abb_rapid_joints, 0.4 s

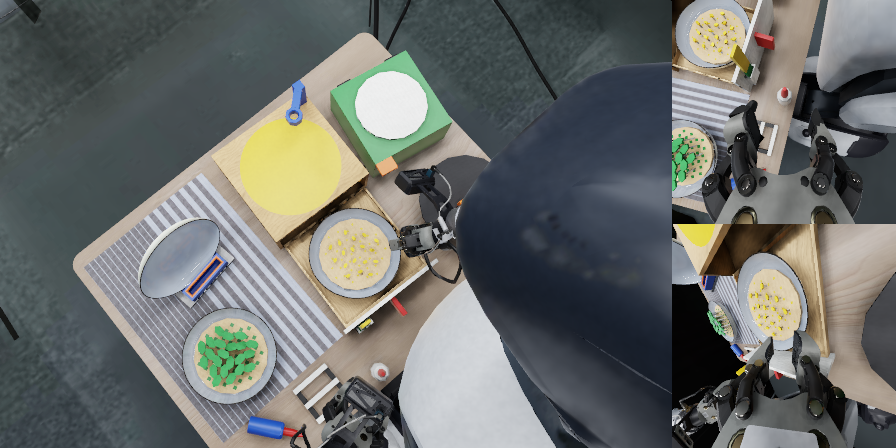R joints -113 -71 69 -120 -37 33 41, 235 -68 91, 38 47 -80, -28 -76 -58, 26. L joints 148 -48 -88 -127 104 -35 2, 66 155 132, 18 -69 -70, -97 -26 0, 65. Camera 176 135 1134, 15 -13 -98, -65 -76 0
T_ROB_R: MoveAbsJ [-113.0,-70.6,69.4,-119.9,-36.7,32.9,40.8], vmax, fine, tool0;
T_ROB_R: g_MoveTo 25.9;
T_ROB_L: MoveAbsJ [147.9,-47.6,-88.3,-126.5,103.9,-35.0,2.2], vmax, fine, tool0;
T_ROB_L: g_MoveTo 64.6;

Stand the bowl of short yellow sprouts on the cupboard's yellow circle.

T_ROB_R: MoveAbsJ [-116.3,-69.4,72.5,-120.6,-35.3,31.2,39.3], vmax, fine, tool0;
T_ROB_R: g_MoveTo 26.0;
T_ROB_L: g_MoveTo 65.9;
